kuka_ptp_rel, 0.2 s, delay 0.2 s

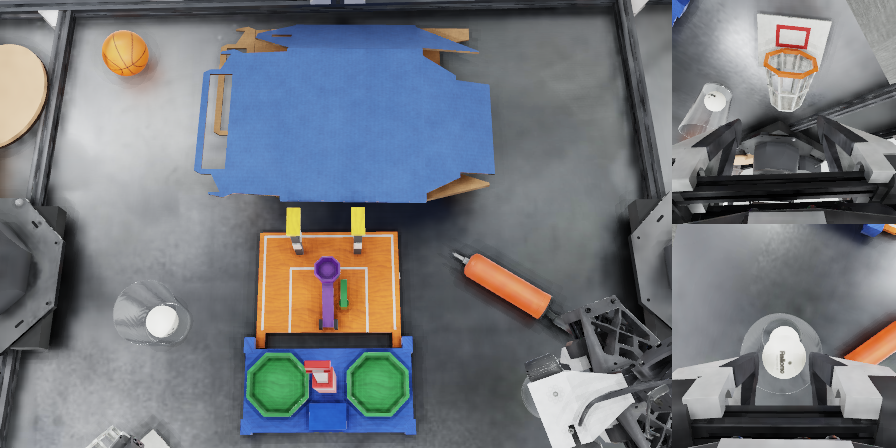R joints 37 -18 47 -6 52 21, -146 -247 109, -5 17 -98, 94 33 1, 40. L joints -48 15 7 3 94 -6, -232 243 130, 36 25 -90, -72 69 -9, 78. Camera -173 -7 781, 30 2 -95, 0 -100 -2

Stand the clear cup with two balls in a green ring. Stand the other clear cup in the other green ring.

R: PTP_REL {A1 -0.14, A2 0.13, A3 0.02, A4 0.35, A5 0.13, A6 -0.31}
R: GRIP(51.7)
L: PTP_REL {A1 -1.21, A2 -4.41, A3 5.22, A4 3.54, A5 -3.33, A6 -7.41}
L: GRIP(78.9)
